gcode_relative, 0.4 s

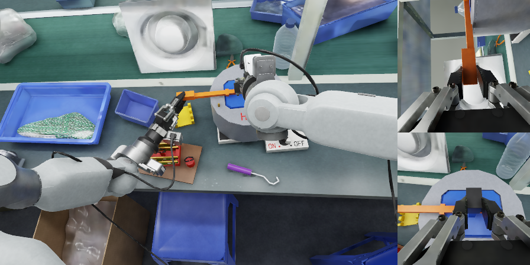R 628 14 203, 70 10 -71, 13 -99 0, 22. L 603 207 153, 89 -46 0, 0 0 -100, 20. Camera 141 34 850, 44 15 -89, 8 -99 -12

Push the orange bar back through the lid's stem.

T1 G91 G1 X0.0 Y0.0 Z0.0 A0.0 B0.0 C0.0 S0.0
T2 G91 G1 X2.6 Y-21.8 Z0.1 A0.0 B0.0 C0.0 S0.0
